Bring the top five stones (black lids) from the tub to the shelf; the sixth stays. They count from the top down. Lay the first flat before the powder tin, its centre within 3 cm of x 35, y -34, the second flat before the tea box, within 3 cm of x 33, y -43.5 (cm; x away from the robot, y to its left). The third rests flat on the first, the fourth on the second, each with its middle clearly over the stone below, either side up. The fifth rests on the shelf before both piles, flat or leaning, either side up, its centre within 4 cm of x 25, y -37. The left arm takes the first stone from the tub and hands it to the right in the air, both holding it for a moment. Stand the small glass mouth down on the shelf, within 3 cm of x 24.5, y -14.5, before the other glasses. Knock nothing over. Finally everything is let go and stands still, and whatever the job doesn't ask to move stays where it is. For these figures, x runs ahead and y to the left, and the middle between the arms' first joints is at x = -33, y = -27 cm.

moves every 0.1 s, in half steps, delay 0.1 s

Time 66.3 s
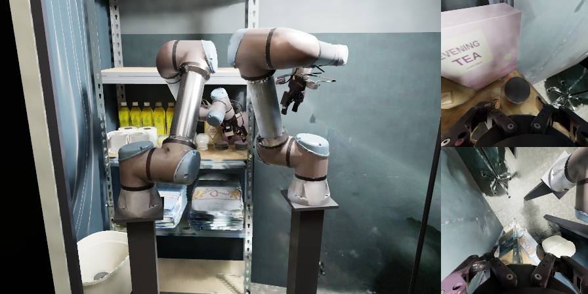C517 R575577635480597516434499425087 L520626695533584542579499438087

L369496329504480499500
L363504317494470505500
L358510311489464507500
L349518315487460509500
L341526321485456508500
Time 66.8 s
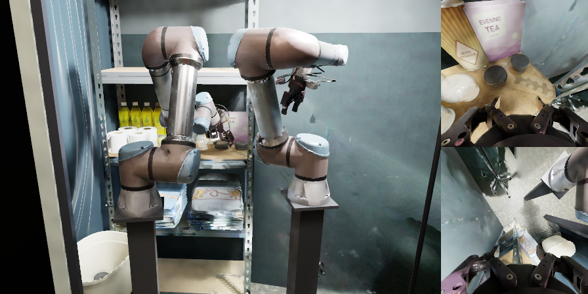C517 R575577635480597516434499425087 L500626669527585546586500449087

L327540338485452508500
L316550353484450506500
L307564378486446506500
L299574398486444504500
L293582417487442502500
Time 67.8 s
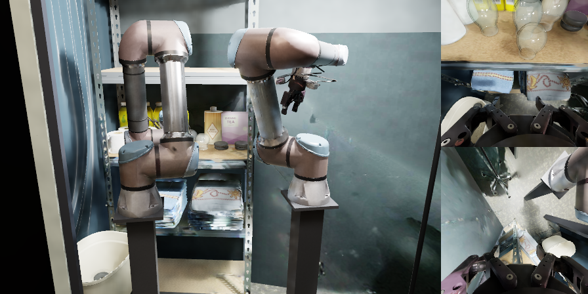C517 R575577635480597516434499425087 L441647638499592539600500503087

L295614445490446499500
L299622446490448499500
L308634445490452497500
L314642444490456497500
L324652447492460498500
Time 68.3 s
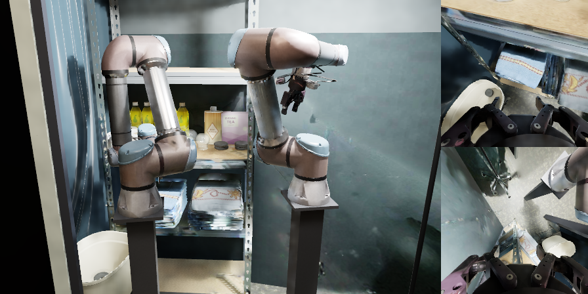C517 R575577635480597516434499425087 L410666631490594533596500529087

L332662448492462498500
L338670447492466498500
L345676447493468496500
L346678448493470496500
L348680448495470496500
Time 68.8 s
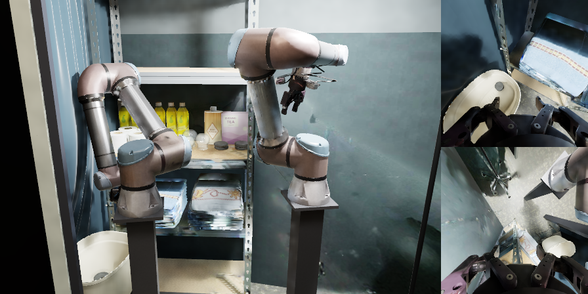C517 R575577635480597516434499425087 L385690624486595527588500547087

L357682453495472496500
L364686459495474496500
L379688470497478497500
L391690480497480497500
L411690492497484497500
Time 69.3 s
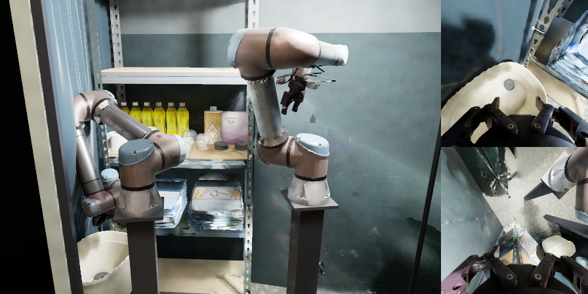C517 R575577635480597516434499425087 L365718618484596522581500558087

L425688505498488499500
L441686516498492499500
L453682524
L462680528
L467678532
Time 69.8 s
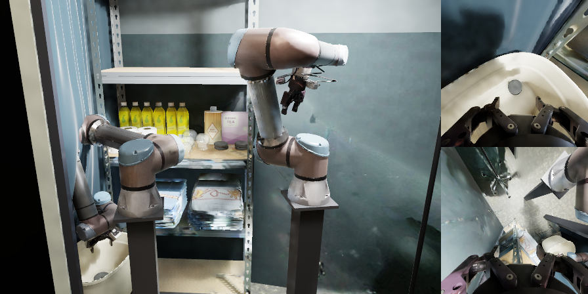C517 R575577635480597516434499425087 L355746620483596521578500562087

L471672533
L473668534
L479640527
L483616522
L489578516
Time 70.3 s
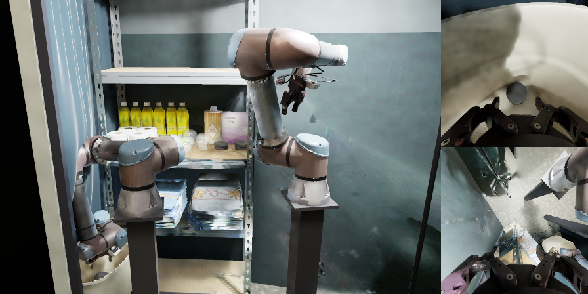C517 R575577635480597516434499425087 L350771625483596520578500562087

L495548509
L499526504
L499512502
L500506500
hold
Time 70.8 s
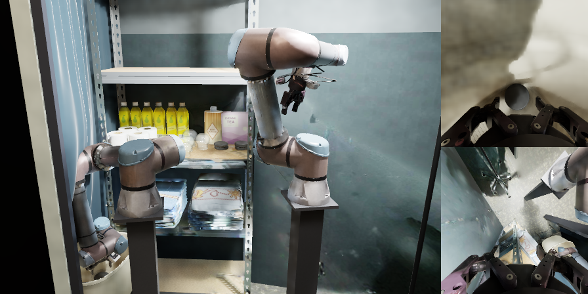C517 R575577635480597516434499425087 L350776626483596520578500562087

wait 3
L499516502
L499534504
L496556505
L496574507
L496574507
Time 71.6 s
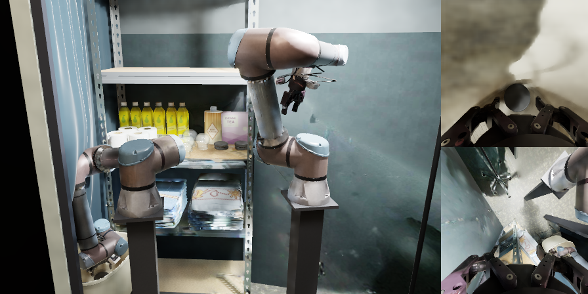C517 R575577635480597516434499425087 L349781626484597520578500562087

L496568505
L499550504
L499532502
L499520502500500500460
L499510502500500500460
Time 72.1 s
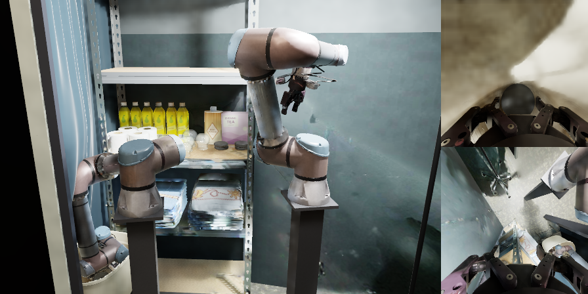C517 R575577635480597516434499425087 L349789627484597520578500562087

L499506502500500500460
L500502500
L502484501500500500460
L503468497500500500460
L506436495500500500460
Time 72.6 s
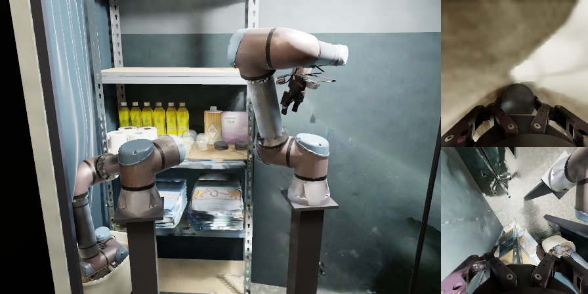C517 R575577635480597516434499425087 L350789626484597520578500562078

L501404496
L508364488
L515334479
L520306468
L525290464
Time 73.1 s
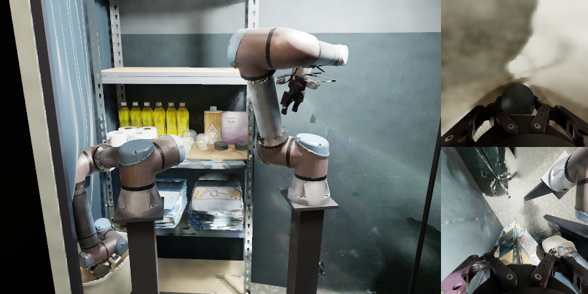C517 R575577635480597516434499425087 L351772624484597520578500562078

L529282459
L532278457
L531292459
L528308462
L524344470
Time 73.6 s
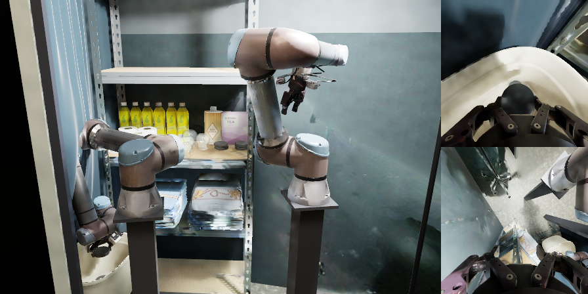C517 R575577635480597516434499425087 L356741618484597520578500562078

L518378476
L511418484
L505448491
L501470496
L498484499
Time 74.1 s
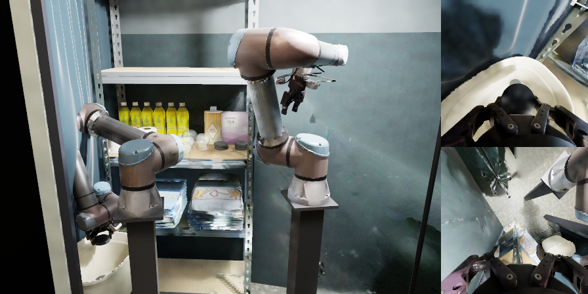C517 R575577635480597516434499425087 L359727615484597520578500562078

L498490501
L498498501
hold
L498504501
L498504501
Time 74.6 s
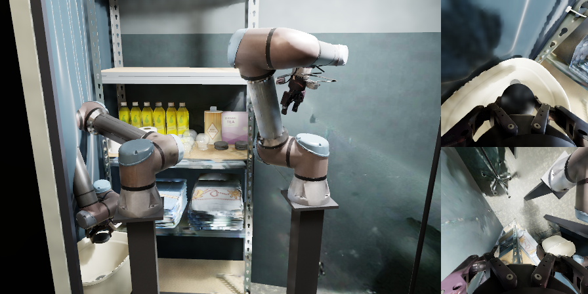C517 R575577635480597516434499425087 L358725615484597520578500562078

L497504503
L497504503
L497504503
L499504502
L500504500
L502504501
L502504501
L502504501
L511492503500502500490
L524480505500504500490
L548448512502510501490
L569418521504514501490
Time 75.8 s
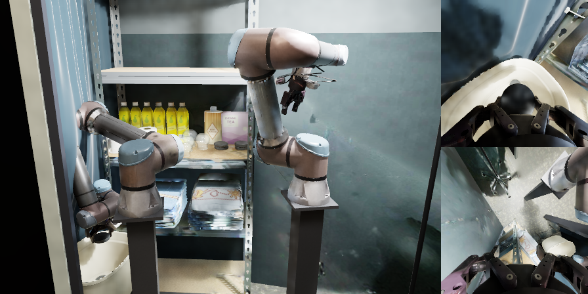C517 R575577635480597516434499425087 L360723615484596521579500561078

L593384530504518501490
L614360536505522504490
L628342538505524504490
L638334541505526504490
L642328540505528504490
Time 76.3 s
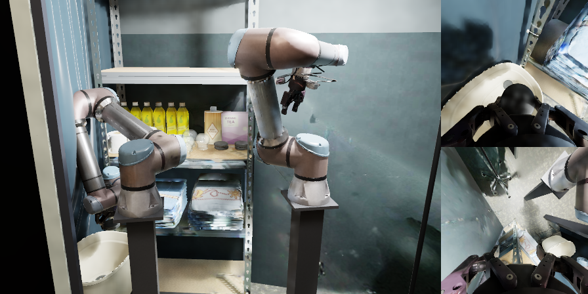C517 R575577635480597516434499425087 L375704621485596525585500553078

L646326542506528502490
L651328541506528502490
L654332542506530502490
L663338542506530502490
L667344542508530502490
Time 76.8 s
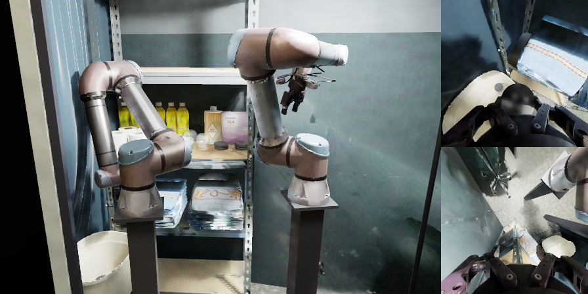C517 R575577635480597516434499425087 L396678628487595530592500540078

L676356540508532502490
L682364540508532502490
L690376540508532502490
L697384540508534502490
L703392542508534502490
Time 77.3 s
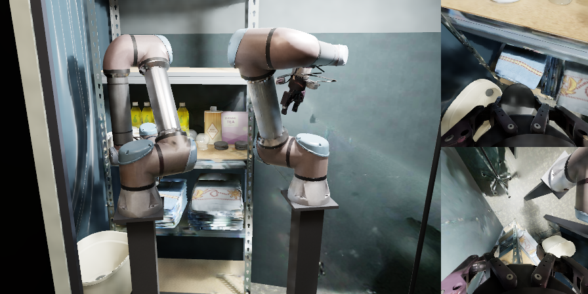C517 R575577635480597516434499425087 L423657634492593535597500524078

L707400541510534503490
L708404543510534501490
L710406544510534501490
L712408547508534500490
L710410550508534500490
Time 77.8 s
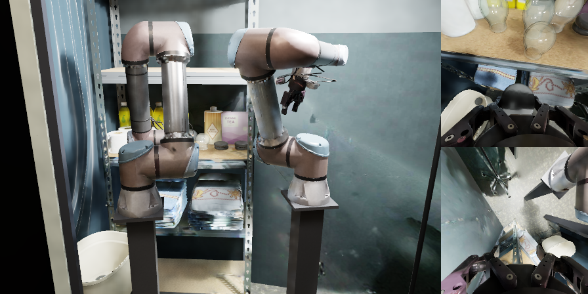C517 R575577635480597516434499425087 L454642641498591541600500506078

L704416563506534500490
L699422576506534500490
L682432596502532501490
L671442614500532500490
L651464629496526501490
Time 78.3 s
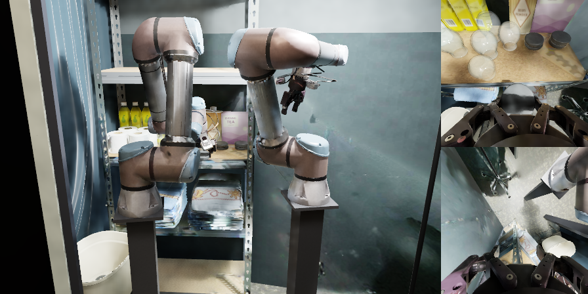C517 R575577635480597516434499425087 L483631652505590543599500489078

L638480639491522502490
L627504634487510502490
L621520626482500503490
L608540607480490503490
L596552589478484504490
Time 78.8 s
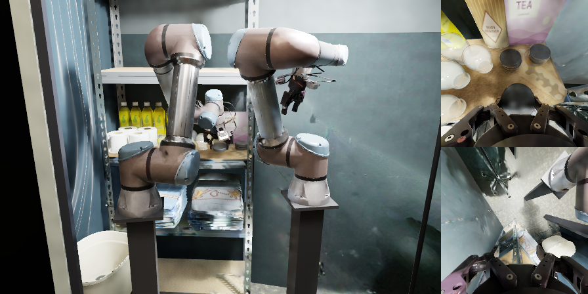C517 R575577635480597516434499425087 L502629672507592538598500482078

L572556567480486504490
L548556548480490503490
L529544529485494502490
L516530517489496501490
L508520509494498500490
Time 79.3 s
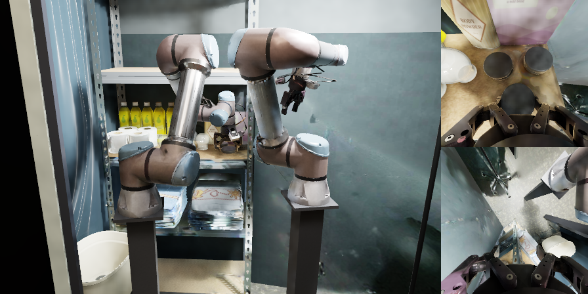C517 R575577635480597516434499425087 L511636681504596529599500488078

L505512504
L504508501
L502506501
L502504501
L502504501
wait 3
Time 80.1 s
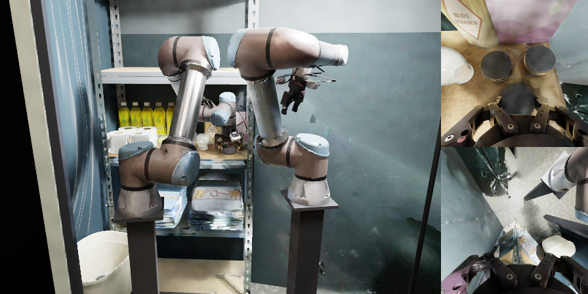C517 R575577635480597516434499425087 L511637681504596528599499489078

L502502499500500500514
L501502498500500500510
L500502500500500500510
L500502500500500500510
L498486493506502500509
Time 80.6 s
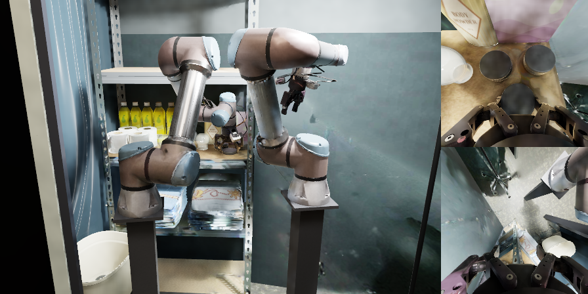C517 R575577635480597516434499425087 L511638681504596528599499489088

L496468484510502501500
L471452464517508499500
L450436445523514499500
L431430417528512498500
L419426394530510497500
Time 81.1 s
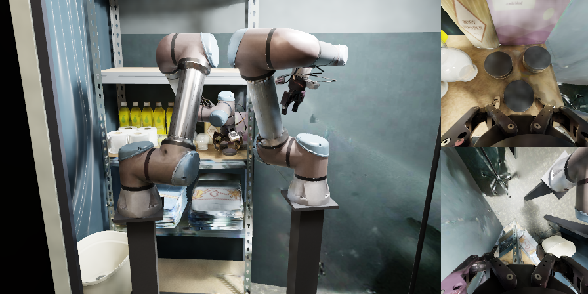C517 R575577635480597516434499425087 L508632677505594534599500485087

L430428372532496497500
L442430358533486495500
L457442370528480496500
L471452387524478497500
L482468421517484499500
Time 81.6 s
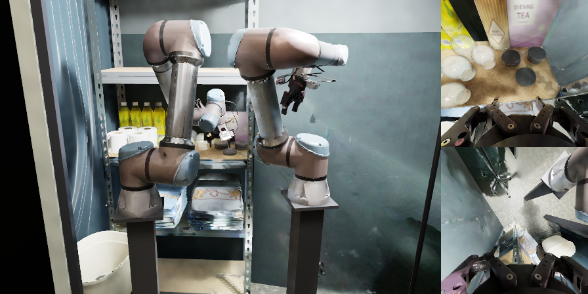C517 R575577635480597516434499425087 L499622657505587549600500490087

L490480451511490499500
L493488473506494500500
L496492486
L498496493
L499496498
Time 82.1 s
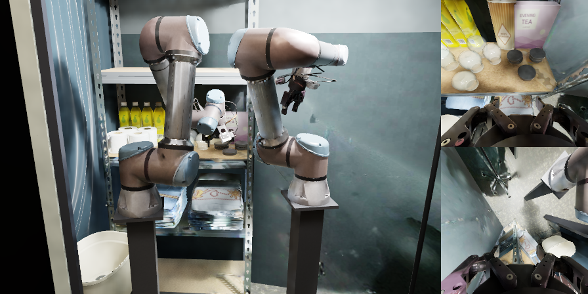C517 R575577635480597516434499425087 L498621652503585552600500494087

hold
hold
hold
hold
hold
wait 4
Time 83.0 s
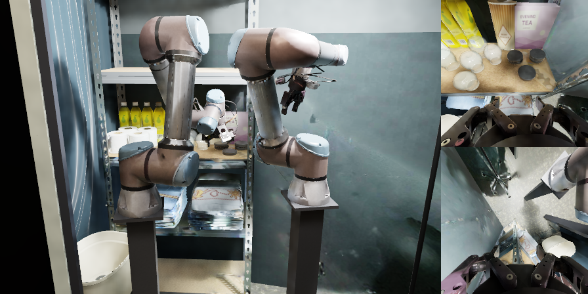C517 R575577635480597516434499425087 L498620652503585553600500494087

hold
hold
hold
hold
hold
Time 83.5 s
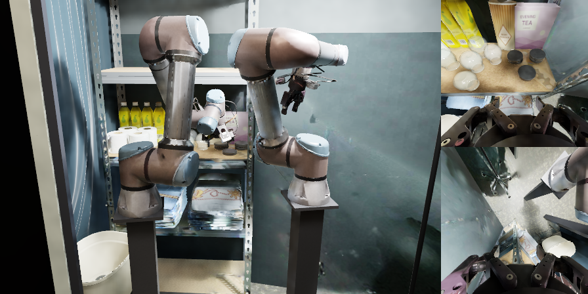C517 R575577635480597516434499425087 L498620652503585553600500494087

hold
hold
hold
hold
hold
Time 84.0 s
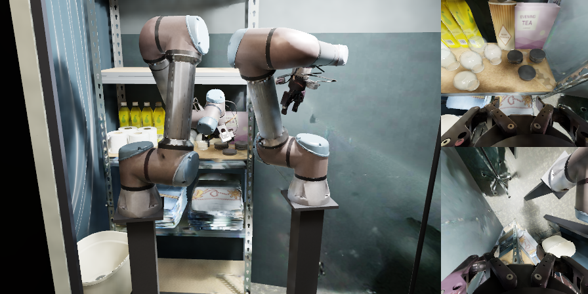C517 R575577635480597516434499425087 L498620652503585553600500494087

done
